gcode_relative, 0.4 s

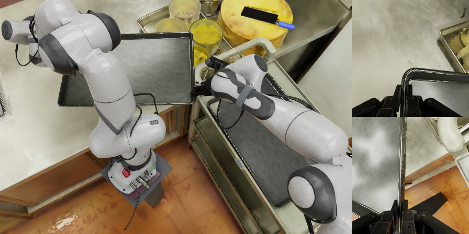R 351 334 291, -30 51 -81, 58 -58 -58, 11. L 173 969 278, 58 14 -80, 64 -68 35, 13. Camera -115 19 1284, 30 28 -91, 67 -74 0

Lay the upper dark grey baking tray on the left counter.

T1 G91 G1 X-53.3 Y55.5 Z-31.2 A1.7 B0.5 C3.7 S0.0
T2 G91 G1 X-97.3 Y42.2 Z-32.0 A-0.3 B-0.8 C3.8 S0.0
